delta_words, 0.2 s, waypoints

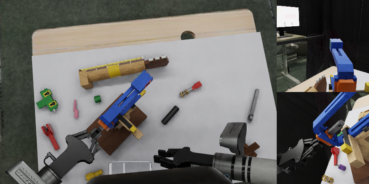R 58 807 -11, -89 45 13, 45 76 46, 22. L -110 801 46, 66 27 70, 73 -1 -69, 10. Camera 1018, 0 98 19, 100 0 0

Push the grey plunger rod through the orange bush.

R right 0 tipaway 0 close 1 L right 1 tipaway 0 open 12
